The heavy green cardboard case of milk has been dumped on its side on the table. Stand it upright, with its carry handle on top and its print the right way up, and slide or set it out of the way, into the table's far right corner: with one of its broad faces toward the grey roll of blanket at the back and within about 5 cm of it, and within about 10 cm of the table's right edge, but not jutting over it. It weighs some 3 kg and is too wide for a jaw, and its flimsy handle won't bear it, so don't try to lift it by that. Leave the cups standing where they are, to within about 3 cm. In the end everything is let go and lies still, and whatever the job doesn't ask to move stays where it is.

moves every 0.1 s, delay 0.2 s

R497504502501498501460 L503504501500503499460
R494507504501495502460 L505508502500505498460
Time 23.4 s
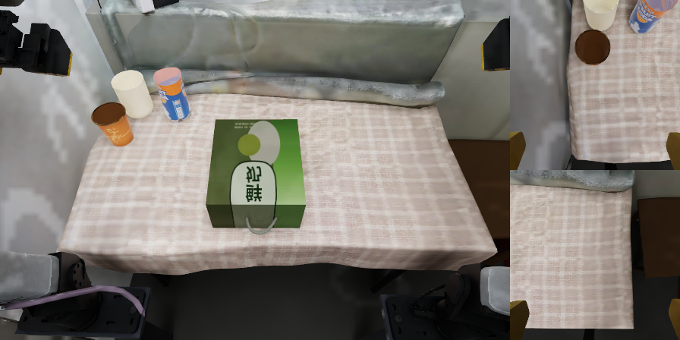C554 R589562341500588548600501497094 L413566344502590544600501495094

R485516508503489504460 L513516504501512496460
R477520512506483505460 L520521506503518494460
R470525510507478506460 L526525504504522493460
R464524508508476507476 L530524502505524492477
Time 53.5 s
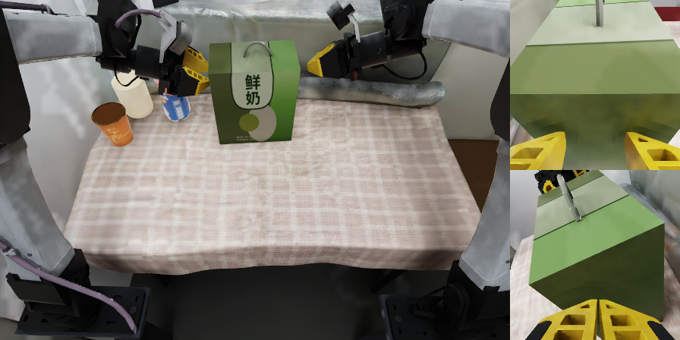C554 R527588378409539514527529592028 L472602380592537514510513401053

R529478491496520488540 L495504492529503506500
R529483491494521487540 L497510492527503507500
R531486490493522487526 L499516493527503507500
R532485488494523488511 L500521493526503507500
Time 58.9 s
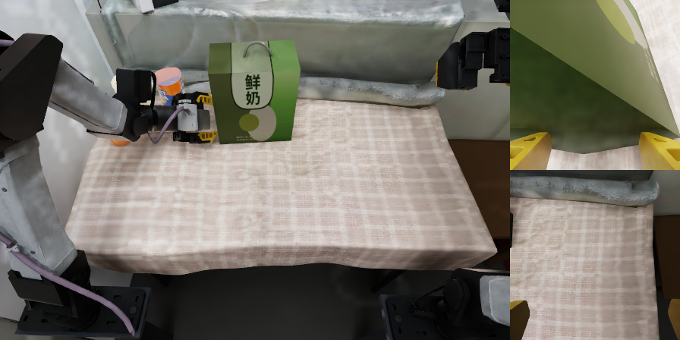C554 R578569343497581559600504500093 L473625378585537537503567425058

L538487477499516493500
L544485472499519492500
L546485472499519492500
L548485472499519492500
L551485473499519493500
L552485474500519493500
L556484474500519493500
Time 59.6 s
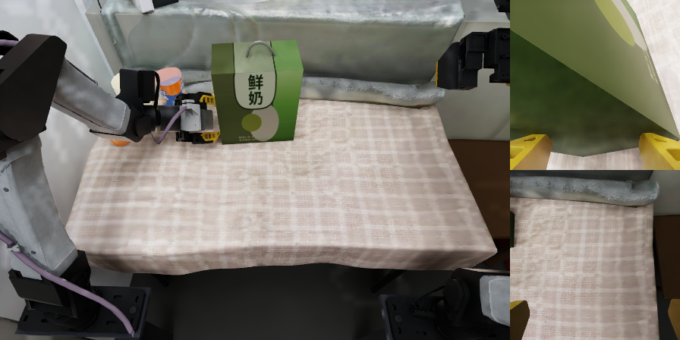C554 R578569343497581559600504500093 L476625378586537535503566425058

L559484474500519493500
L563484475501520492500
L566485476501521491500
L569485477501522490500
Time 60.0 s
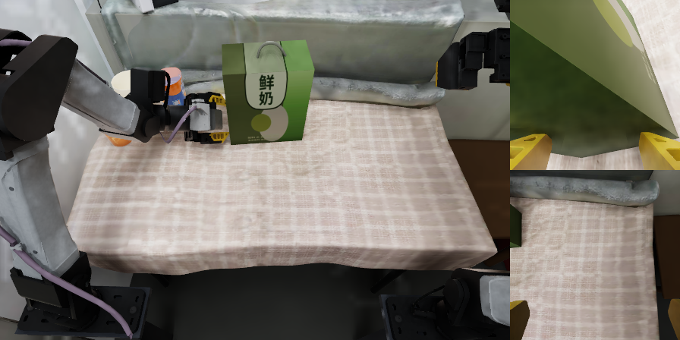C554 R578569343497581559600504500093 L482625378587537533502565424058

L572484477501523489500
L575484476501523488500
L576484475500523488500
L577484475500523488500
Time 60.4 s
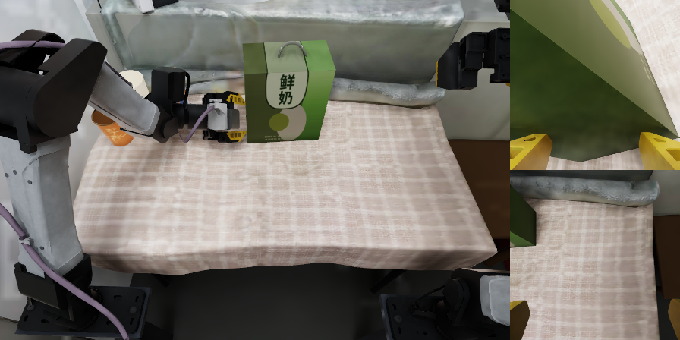C554 R578569343497581559600504500093 L493626380591531528500567426058

L576485475499522489500
L575485474499520491500
L573485473499517494500
L571486473500515495500
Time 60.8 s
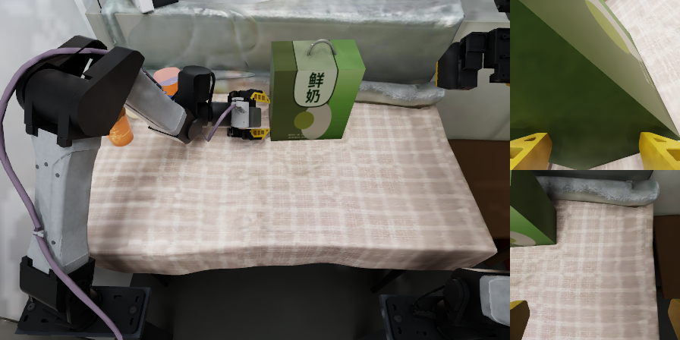C554 R578569343497581559600504500093 L508626382595523519498567426058

L567486473500513496500
L561487474500512497500
L549487474500511498500
L545487475501510498500
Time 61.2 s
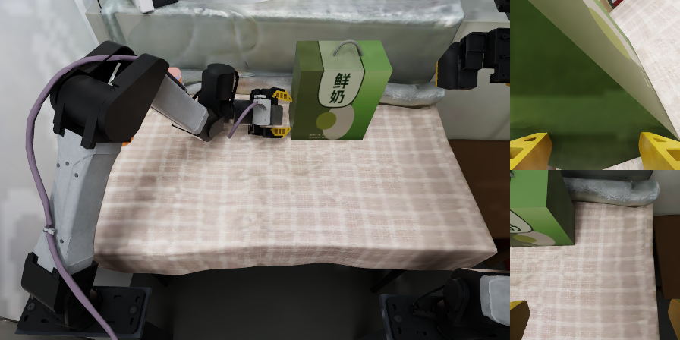C554 R578569343497581559600504500093 L520625382597521514496567426058

L544488476501509497500
L546487476501509497500
L546487476501509498500
L545488475501509498500
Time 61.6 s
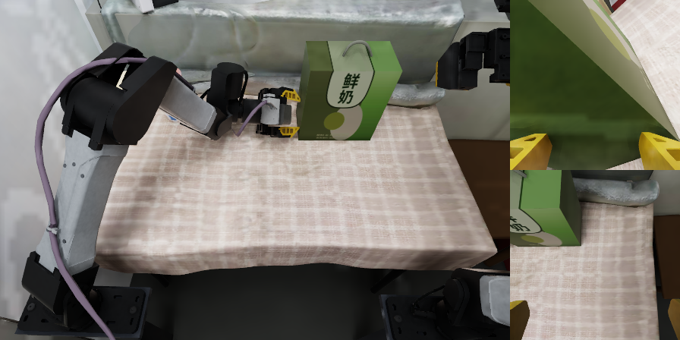C554 R578569343497581559600504500093 L523625382597521513495567426058

L544487475502509498500
L543488475502509498500
L544487475502509498500
L542488474502508498500
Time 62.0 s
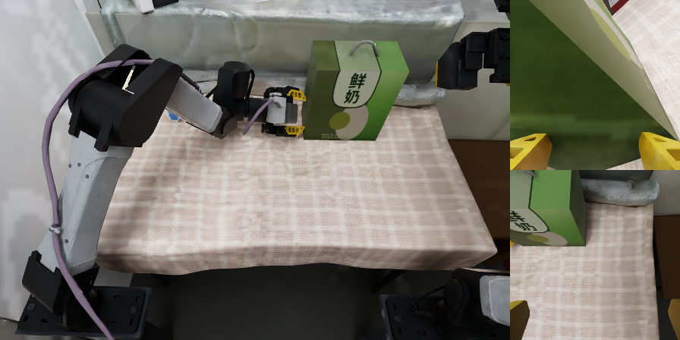C554 R578569343497581559600504500093 L526625382597522512494567426058

L539488474502508497500
L537488474502508497500
L536488473502508497500
L536487473502508497500
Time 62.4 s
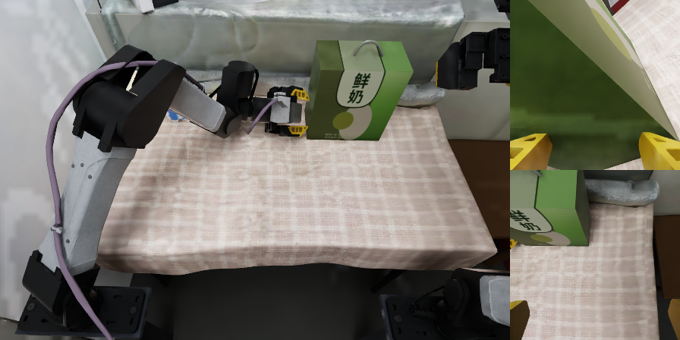C554 R578569343497581559600504500093 L528625382597522512494567426058

L536487473502508498500
L536487473502509498500
L536487473502509497500
L536487473502509497500
L539487474502509498500
L542487474502509498500
L548487474502509497500
L553487474502509497500
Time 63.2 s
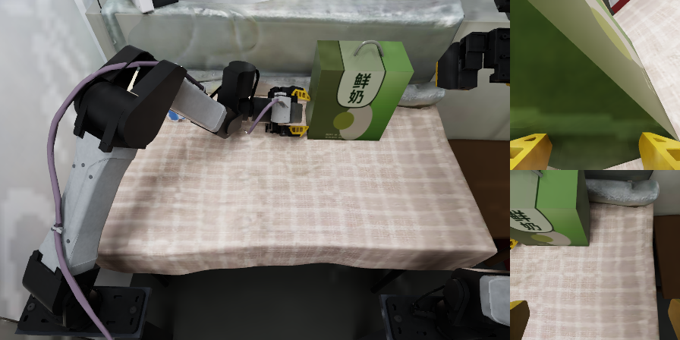C554 R578569343497581559600504500093 L529625383597522512494566426058

L558487475502509498500
L562487474502508498500
L564487474502508498500
L565488474502508498500
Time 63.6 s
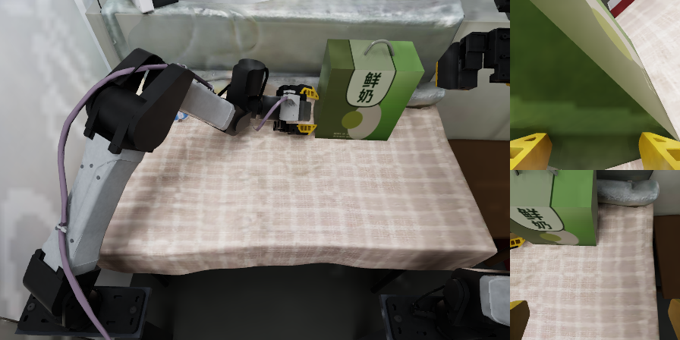C554 R578569343497581559600504500093 L536625384597521510493567426058

L564488474502507498500
L561489473502507498500
L556489472502506498500
L546490471502506498500
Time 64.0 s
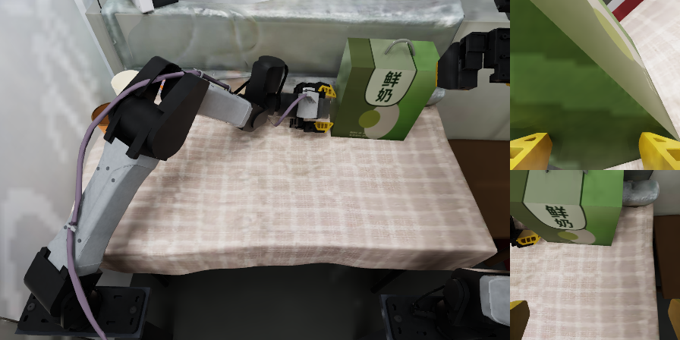C554 R578569343497581559600504500093 L546625385597521508491567426058

L544490471501506498500
L543490471501506499500
L544490471501506499500
L543490470502505498500
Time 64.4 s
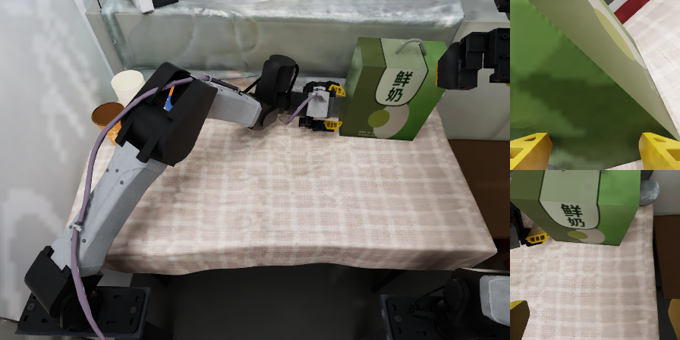C554 R578569343497581559600504500093 L550625385598521507491567426058

L541491470502505498500
L541491470502505498500
L543491470501505499500
L542491469501505499500
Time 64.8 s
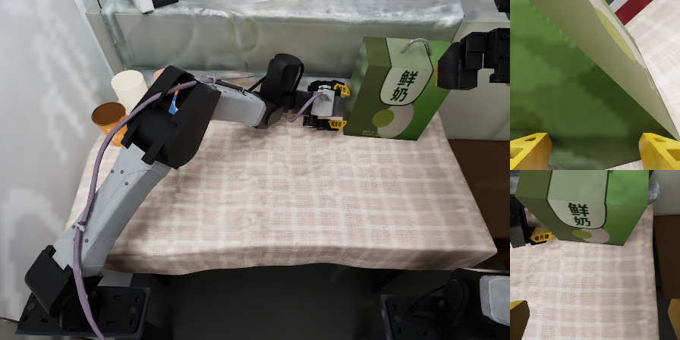C554 R578569343497581559600504500093 L552625386598521506490567426058

L539491469502505499500
L536491468502505498500
L535491468502505498500
L535491468502505498500
